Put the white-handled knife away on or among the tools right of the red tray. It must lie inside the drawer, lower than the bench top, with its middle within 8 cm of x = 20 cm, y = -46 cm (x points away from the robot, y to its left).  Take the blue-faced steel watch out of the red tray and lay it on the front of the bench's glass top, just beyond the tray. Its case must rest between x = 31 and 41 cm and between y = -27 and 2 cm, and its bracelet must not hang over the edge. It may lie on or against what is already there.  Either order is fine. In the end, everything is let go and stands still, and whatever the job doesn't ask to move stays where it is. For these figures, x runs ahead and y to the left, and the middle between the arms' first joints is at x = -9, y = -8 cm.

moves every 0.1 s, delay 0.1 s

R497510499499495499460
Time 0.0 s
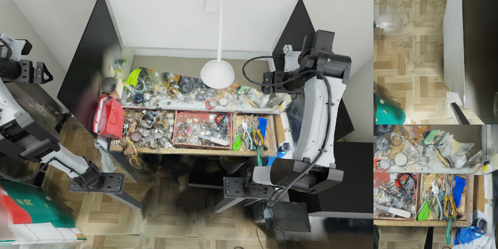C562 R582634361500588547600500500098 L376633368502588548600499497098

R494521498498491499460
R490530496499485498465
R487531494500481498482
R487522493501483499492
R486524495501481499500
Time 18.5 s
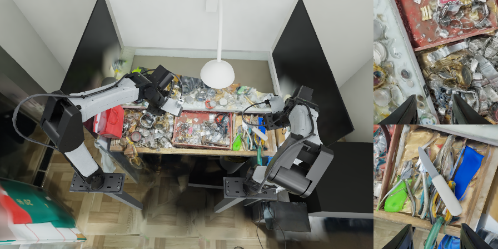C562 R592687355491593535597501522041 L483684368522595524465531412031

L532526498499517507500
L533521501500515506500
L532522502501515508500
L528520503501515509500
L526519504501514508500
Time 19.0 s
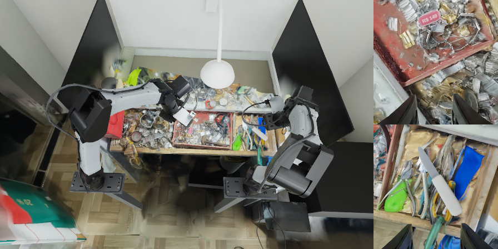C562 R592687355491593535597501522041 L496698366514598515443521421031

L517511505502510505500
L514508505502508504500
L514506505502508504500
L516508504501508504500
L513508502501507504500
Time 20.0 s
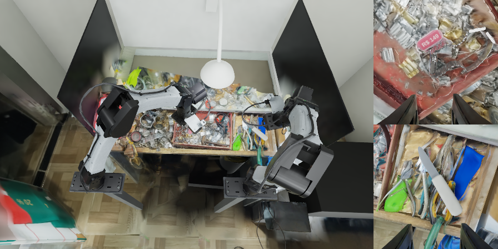C562 R592687355491593535597501522041 L504707367505599513429512431031

L508503503501504502500
L506500502501503501500
L505498502
L505497503
L505498503
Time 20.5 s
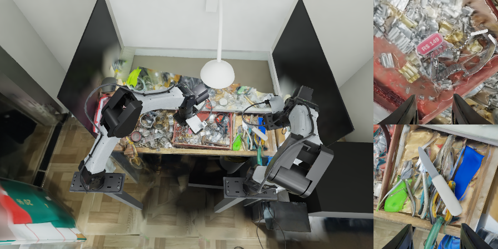C562 R592687355491593535597501522041 L505708367503599512427511433031

L504498502
L503499501
L502499501
hold
hold
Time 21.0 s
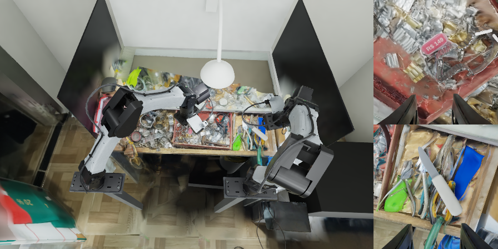C562 R592687355491593535597501522041 L506708368503599513426511434031

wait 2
L499512499500504500500
L498522498500508500500
L495523496499507501500
L491528494498505503500
L493527496498503502500
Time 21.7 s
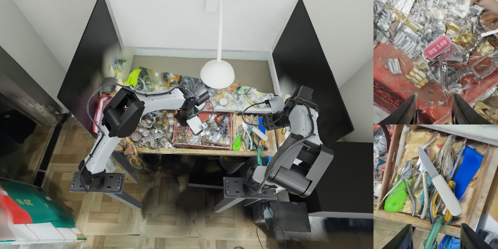C562 R592687355491593535597501522041 L507711368505599514422513438031

L494526497498502502500
L493524496497501502500
L493521496
L494518496
L494517495
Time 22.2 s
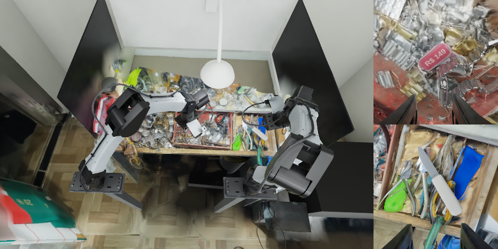C562 R592687355491593535597501522041 L508718368505599514421513440031

L494517495
L494518495
L494516495
L493513494
L493510494
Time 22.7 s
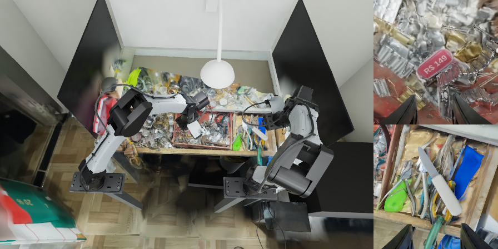C562 R592687355491593535597501522041 L508722369505599514421512440031

L494509495
L494508495
L494508495
L495506496
L498503498
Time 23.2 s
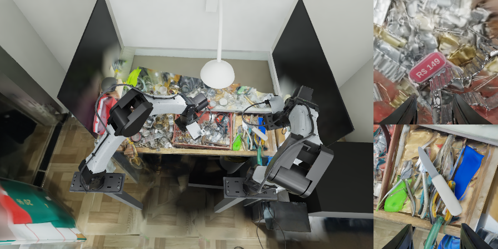C562 R592687355491593535597501522041 L507723368504599513420511440031

L499502499
hold
hold
hold
hold
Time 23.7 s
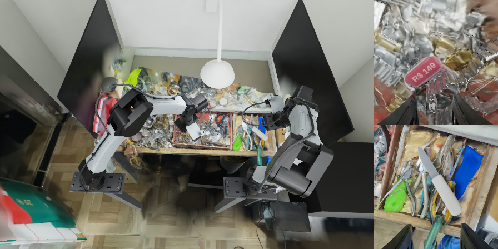C562 R592687355491593535597501522041 L506724367504599512421511440031

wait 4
L500500500501501500470
L500500500501501500470
L500499500500500500491
L499500499500500501493
L499500499500500501493
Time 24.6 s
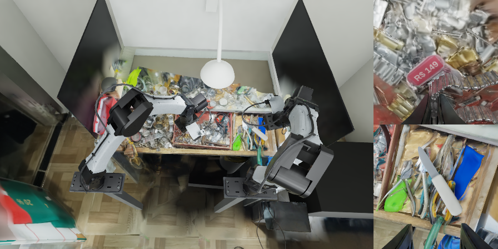C562 R592687355491593535597501522041 L507724368505599513420511441008

L499500499500500501493
hold
hold
hold
hold
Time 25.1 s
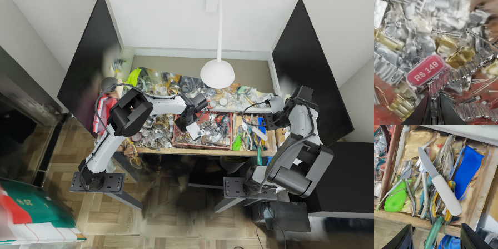C562 R592687355491593535597501522041 L507724368505599513420511441008

hold
hold
L500491500
L500482500
L502467502
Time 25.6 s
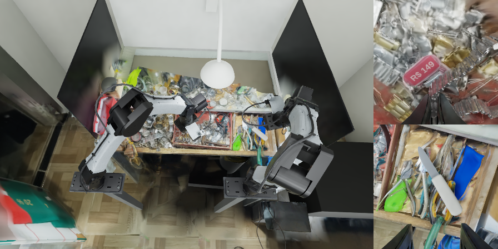C562 R592687355491593535597501522041 L506724367503599512420510441008

L503453504
L502448507506496493493
L508444514511493485493
L504444515514488482493
L497450515514484482493
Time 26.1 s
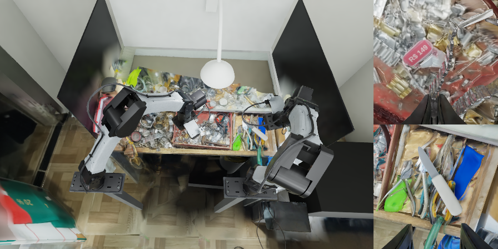C562 R592687355491593535597501522041 L504714366505599514422512439008

L491457514514482482493
L489460514514481482493
L488459515514480483493
L488458516514480482493
L487458516515479482493
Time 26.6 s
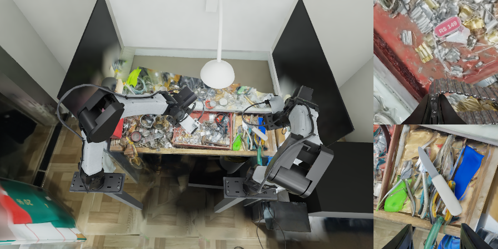C562 R592687355491593535597501522041 L500702370521591535441541430008

L486458515515479482493
L486458515515479482493
L486458515515480481493
L485458515515480481493
L485458515514479481493
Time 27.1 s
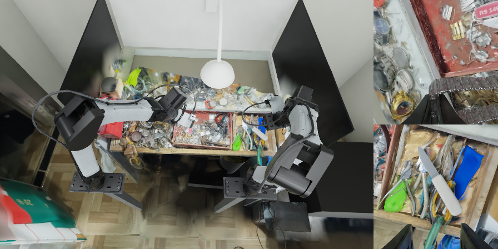C562 R592687355491593535597501522041 L496694373528579554464561429008

L485459516514479481493
L486459517515479481493
L488462519515479481493
L490464520515479481493
L494467521515480481493
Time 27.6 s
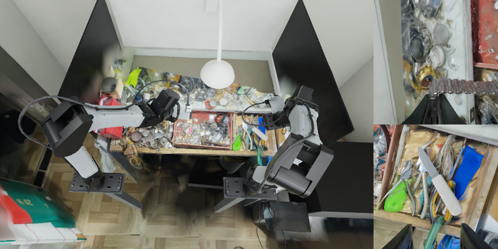C562 R592687355491593535597501522041 L492684379528562573493577437008

L496469522515480481493
L498474525515480481493
L498483526513480483493
L499488526512480484493
L501483527513480483493
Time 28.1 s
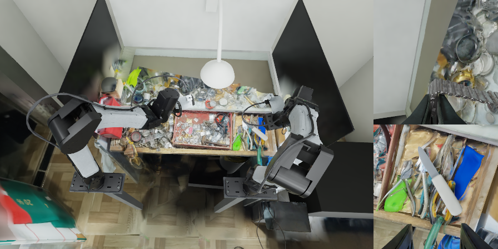C562 R592687355491593535597501522041 L493678388521540589523586455008

L504477527515480481493
L506473527516480479493
L510480523513481478493
L513488519511483478493
L520499510508487476493
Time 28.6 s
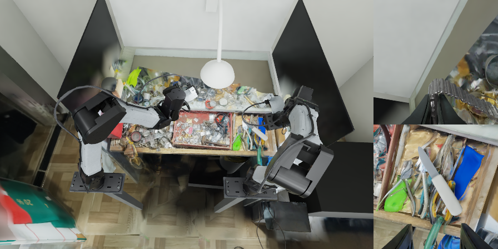C562 R592687355491593535597501522041 L495677398506523597547585477008

L524508503505490475493
L523508499503493477493
L524510498503494475493
L525510498504494473493
L524511498503494475493
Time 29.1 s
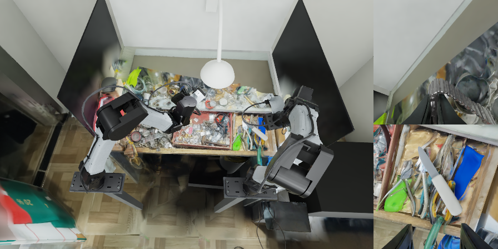C562 R592687355491593535597501522041 L504688399502519598566574484008

L520514497503495475493
L517510499503494474493
L514508500503495476493
L511499500503496481493
L509497500503496483493
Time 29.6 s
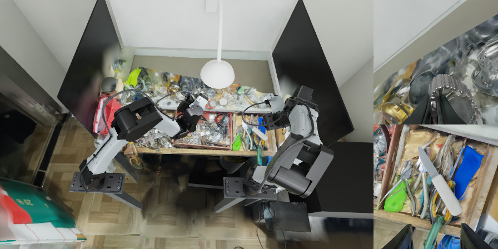C562 R592687355491593535597501522041 L510699397501519598581558488008

L510496501503496483493
L510498501503497484493
L509498500502497486493
L508497500502497487493
L509495500503497487493
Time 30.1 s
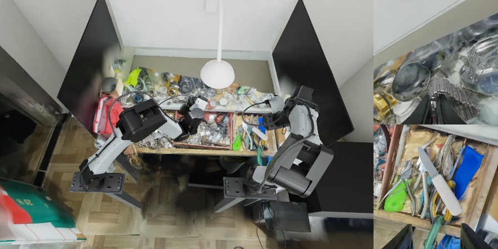C562 R592687355491593535597501522041 L511703396501519598587548490008

L509496501503497488493
L509498500502498489493
L508498500502499491493
L507498500501500492493
L507498499501500494493
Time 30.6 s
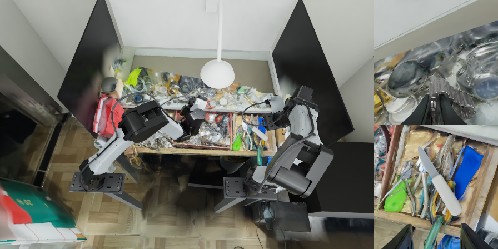C562 R592687355491593535597501522041 L512703397500517599591541494008

L507498499501500495493
L507498499501501496493
L507498499501501496493
L506499499501501497493
L505499500
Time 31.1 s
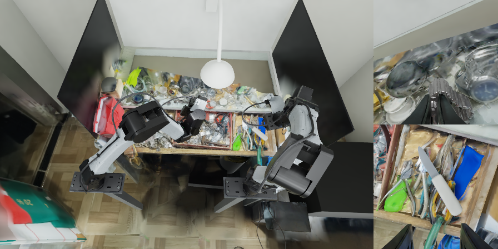C562 R592687355491593535597501522041 L513703396500516599592538494008

L503499500
hold
hold
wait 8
L500499500500500500515
L500499500500500500515
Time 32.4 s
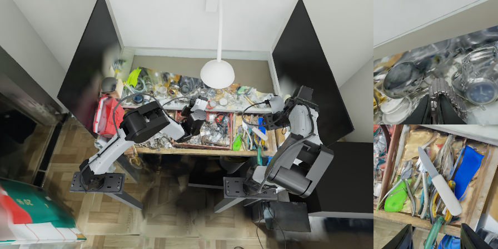C562 R592687355491593535597501522041 L513703396500515599593537494010

L500499500500500500511
hold
hold
hold
L499497488
L498495476
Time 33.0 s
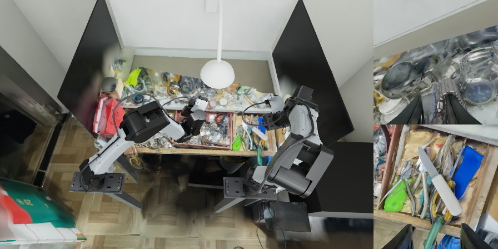C562 R592687355491593535597501522041 L514703396501516599593537493021

L493493470495499497500
L487487472492498494500
L489475486496496489500
L491470494494495484500
L487479495488495486500
